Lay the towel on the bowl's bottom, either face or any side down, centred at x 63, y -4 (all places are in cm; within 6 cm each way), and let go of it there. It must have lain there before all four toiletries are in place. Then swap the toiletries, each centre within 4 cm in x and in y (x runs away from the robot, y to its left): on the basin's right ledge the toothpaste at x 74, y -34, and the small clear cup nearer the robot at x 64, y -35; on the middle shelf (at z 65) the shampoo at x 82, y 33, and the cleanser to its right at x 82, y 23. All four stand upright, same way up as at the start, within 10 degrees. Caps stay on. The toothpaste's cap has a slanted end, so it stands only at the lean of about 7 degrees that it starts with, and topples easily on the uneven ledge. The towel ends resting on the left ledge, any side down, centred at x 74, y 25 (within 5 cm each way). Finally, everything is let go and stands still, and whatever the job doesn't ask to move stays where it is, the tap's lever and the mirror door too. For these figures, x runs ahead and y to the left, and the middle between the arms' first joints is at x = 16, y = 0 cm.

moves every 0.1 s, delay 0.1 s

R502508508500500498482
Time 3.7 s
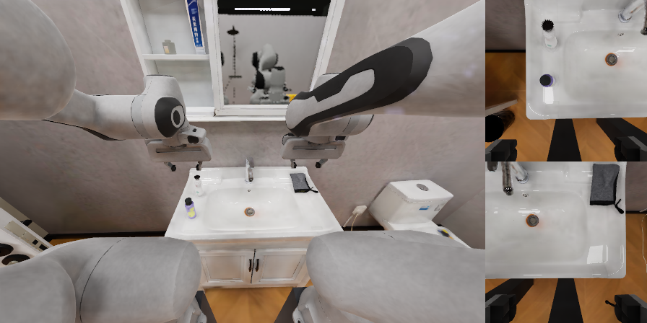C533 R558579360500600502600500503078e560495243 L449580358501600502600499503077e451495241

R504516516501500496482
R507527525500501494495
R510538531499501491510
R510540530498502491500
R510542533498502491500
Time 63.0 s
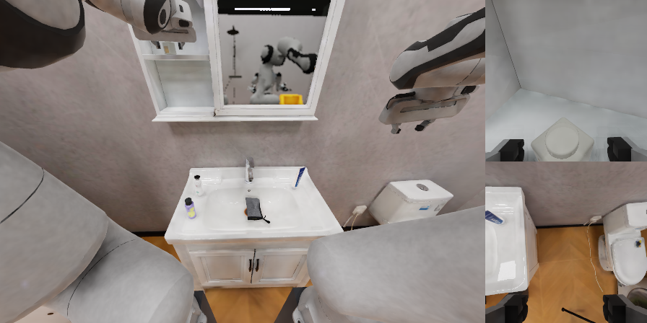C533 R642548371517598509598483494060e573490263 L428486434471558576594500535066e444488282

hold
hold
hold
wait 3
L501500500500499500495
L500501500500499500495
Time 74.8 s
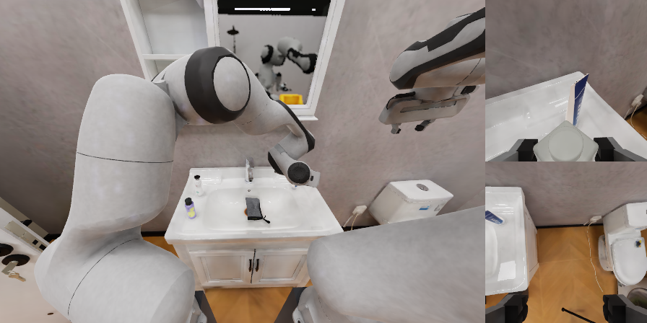C533 R642548371517598509598483494060e573490263 L569619397532562572590503457044e479512325

L538543505502509498500
L538545504501509498500
L538547504502510498500
L536545504502509497500
L532548505502508497500
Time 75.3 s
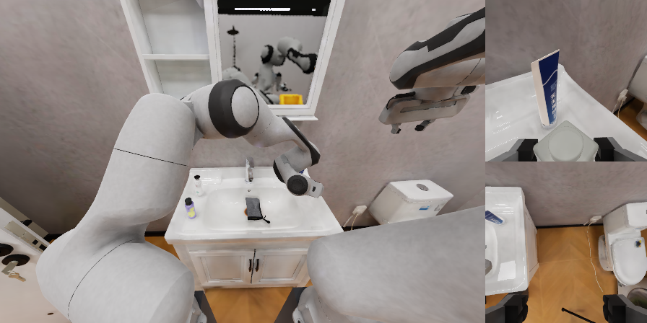C533 R642548371517598509598483494060e573490263 L579632396542560568585501447044e484524333

L529550505501506498500
L524551506501505499500
L521549506501503499500
L517540506
L514535506
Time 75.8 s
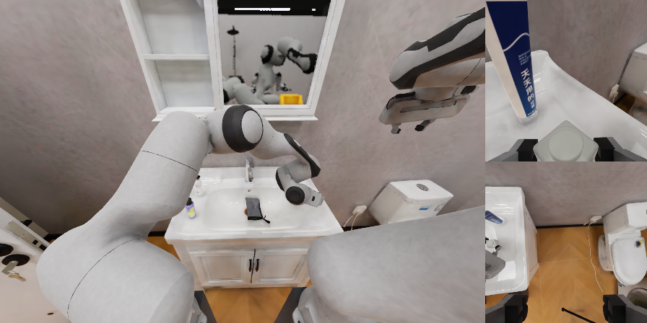C533 R642548371517598509598483494060e573490263 L585647397548559565581499441044e487537340

L512529505
L511525505
L510522504
L510520503
L510520502
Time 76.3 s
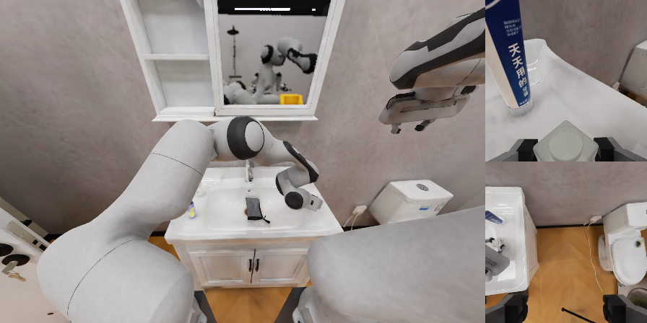C533 R642548371517598509598483494060e573490263 L586654398548559565581499441044e489544342

L509518502
L509519502
L508519502
L508518501
L508516501
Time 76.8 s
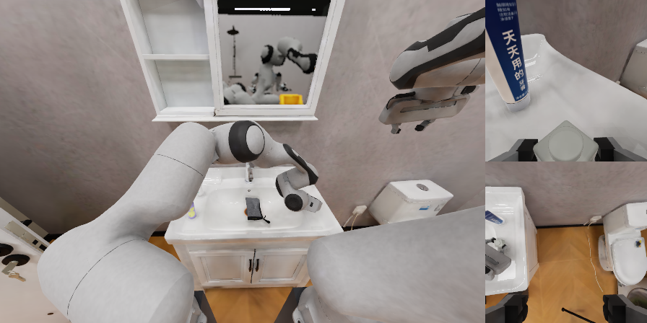C533 R642548371517598509598483494060e573490263 L586657398548559565581499441044e489546343

L508514501
L508511501
L508510501
L508510501
L508510501
L507510501
L507510501
L507510501
L507510501
L507510501
L506510501
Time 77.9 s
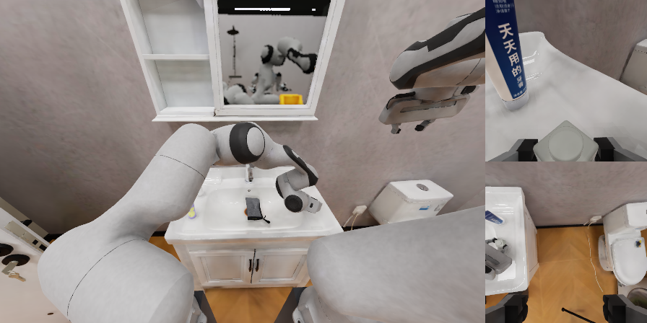C533 R642548371517598509598483494060e573490263 L587658398549558565581499441044e490548343

L505509501
L502506501
L500503502
L499504501
L498503501
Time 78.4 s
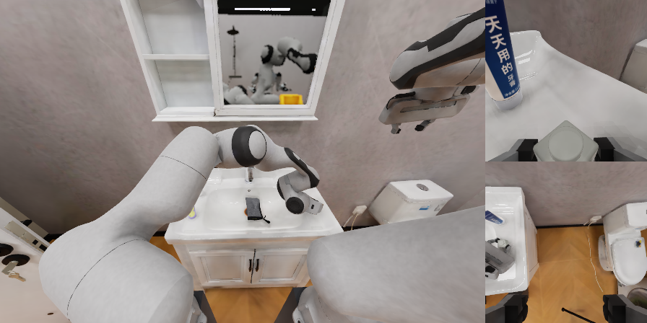C533 R642548371517598509598483494060e573490263 L589660398549557566580499441044e491550343

L498503500
L498503500
L498503500
L498503500
L498503500
L498503500
L498503500
L498503500
L498503500500501501520
L498503500500501501520
L499502500500501501512
hold
L503495501
L503494501
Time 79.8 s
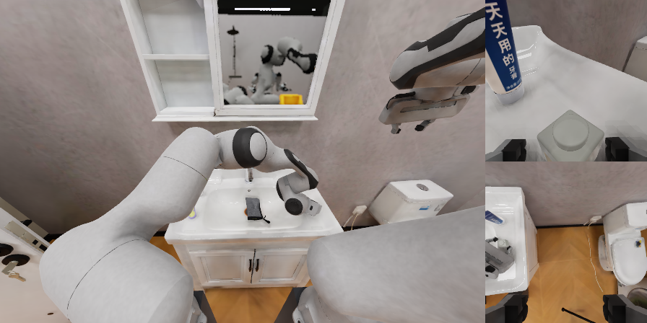C533 R642548371517598509598483494060e573490263 L588662398548558566580500440063e491551343

L503494501
L502495500
L497487493
L491479486
L483470477500500500500
L476461469
L463456468502495500513
L452456470503491500513
L451463475503490500508
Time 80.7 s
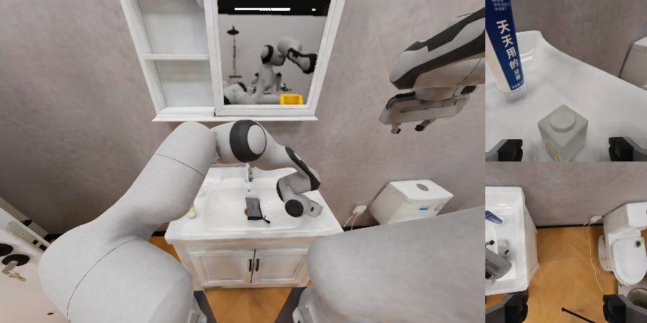C533 R642548371517598509598483494060e573490263 L585658393548557567581500441073e490544341

L444470477502487501500
L440475480503484502500
L443479483503484502500
L441479482503483502500
L440479482503481502500
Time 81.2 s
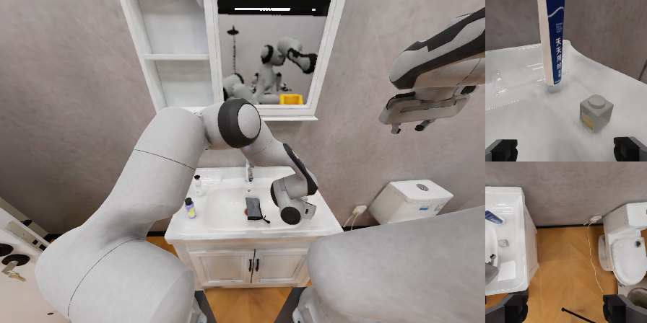C533 R642548371517598509598483494060e573490263 L570653389537554576589503454077e486532338

L444479484503483502500
L442479483503482502500
L439479483504482502500
L443480484504483502500
L441480483504483503500
